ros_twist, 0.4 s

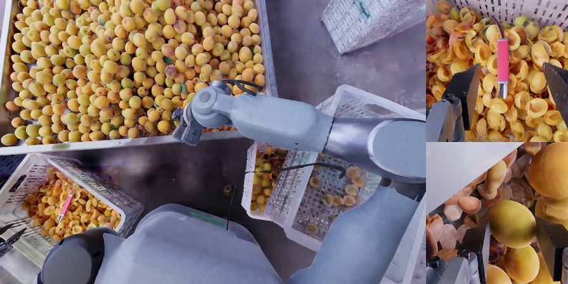R 371 209 429, 2 45 -89, 10 89 45, 37. L -152 638 402, 54 0 -84, 1 -100 0, 50. Camera 209 29 1146, 17 5 -98, 29 -96 0

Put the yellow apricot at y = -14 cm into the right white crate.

right_twist: {linear: {x: 0.000, y: -0.007, z: 0.087}, angular: {x: 0.00, y: 0.00, z: 0.00}}
right_gripper: {position: 0.031}
left_twist: {linear: {x: 0.000, y: 0.000, z: 0.000}, angular: {x: 0.00, y: 0.00, z: 0.00}}
left_gripper: {position: 0.050}
